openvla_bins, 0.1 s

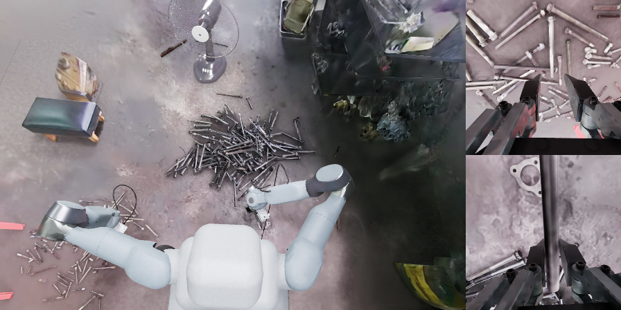R 114 304 1381, 1 36 93, -90 40 -14, 17. L -688 418 1373, -41 42 81, -38 73 -57, 27. Camera 1564, -1 -36 -93

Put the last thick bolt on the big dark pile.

128 126 125 128 128 128 0 128 128 128 128 128 129 69
